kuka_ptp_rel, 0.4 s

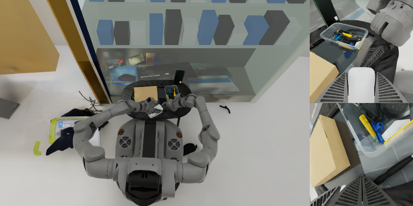R joints -38 -35 -45 -56 132 -56 -38, 622 -82 15, 26 59 -77, -30 -71 -64, 0. L joints 34 42 69 -101 -58 42 -3, 590 -54 53, 41 -59 -69, -82 -57 -1, 63. Camera -157 -29 1326, 53 0 -85, 5 -100 2

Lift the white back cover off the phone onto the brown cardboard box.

R: PTP_REL {A1 -0.36, A2 -0.19, A3 0.18, A4 -0.77, A5 0.35, A6 0.32, A7 -0.50}
L: PTP_REL {A1 -1.87, A2 -0.88, A3 -0.84, A4 -0.52, A5 -2.51, A6 4.45, A7 1.41}
L: GRIP(51.3)
